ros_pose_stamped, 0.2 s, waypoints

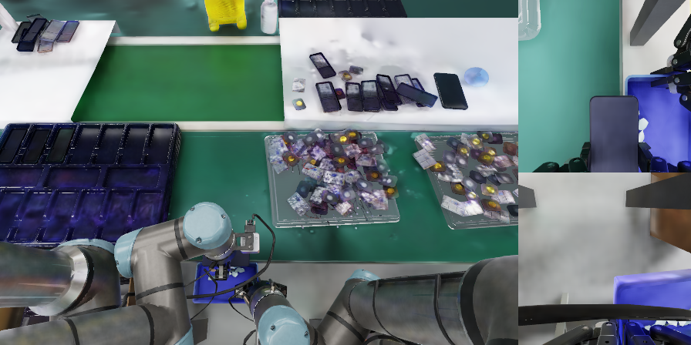R 146 7 -14, 34 16 -93, 0 99 17, 7. L 210 87 16, 0 0 -100, -100 1 0, 52. Camera 79 1 763, 46 0 -89, 0 -100 0
right_pose: {position: {x: 0.1458, y: 0.0072, z: -0.0142}, orientation: {x: 0.017, y: 0.981, z: 0.083, w: 0.173}}
right_gripper: {position: 0.0066}
left_pose: {position: {x: 0.2097, y: 0.0874, z: 0.0160}, orientation: {x: -0.705, y: 0.710, z: 0.000, w: 0.002}}
left_gripper: {position: 0.0519}

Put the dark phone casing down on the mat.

right_pose: {position: {x: 0.1460, y: 0.0070, z: -0.0142}, orientation: {x: 0.017, y: 0.981, z: 0.084, w: 0.172}}
right_gripper: {position: 0.0000}
left_pose: {position: {x: 0.2667, y: 0.0973, z: 0.0394}, orientation: {x: -0.705, y: 0.710, z: -0.001, w: 0.002}}
left_gripper: {position: 0.0384}
